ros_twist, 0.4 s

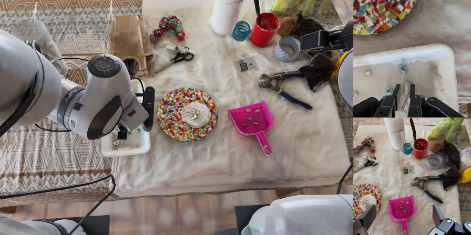R 350 -344 400, 48 2 -87, 1 -100 -1, 88. L 334 116 41, 0 0 -100, -100 8 0, 19. Camera -3 -2 863, 41 -5 -91, -6 -100 2

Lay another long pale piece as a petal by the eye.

right_twist: {linear: {x: 0.000, y: 0.000, z: 0.000}, angular: {x: 0.00, y: 0.00, z: 0.00}}
right_gripper: {position: 0.088}
left_twist: {linear: {x: -0.001, y: 0.001, z: -0.009}, angular: {x: 0.00, y: 0.00, z: 0.00}}
left_gripper: {position: 0.019}
